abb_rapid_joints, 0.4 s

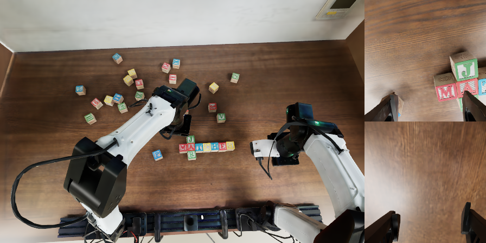R joints -12 78 48 -61 0 -102, 208 -292 91, -1 0 -100, 100 2 -1, 61. L joints -36 110 85 -63 0 -23, 302 38 99, 2 -2 -100, -17 -98 1, 57. Camera 70 25 794, 36 -1 -93, -4 -100 0
T_ROB_R: MoveAbsJ [-11.9,77.9,48.1,-60.9,0.2,-101.7], vmax, fine, tool0;
T_ROB_R: g_MoveTo 60.8;
T_ROB_L: MoveAbsJ [-35.7,110.1,85.2,-62.9,-0.4,-23.4], vmax, fine, tool0;
T_ROB_L: g_MoveTo 57.2;

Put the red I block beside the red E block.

T_ROB_R: g_MoveTo 62.0;
T_ROB_L: MoveAbsJ [-21.1,124.3,105.1,-69.5,-0.7,14.4], vmax, fine, tool0;
T_ROB_L: g_MoveTo 58.0;
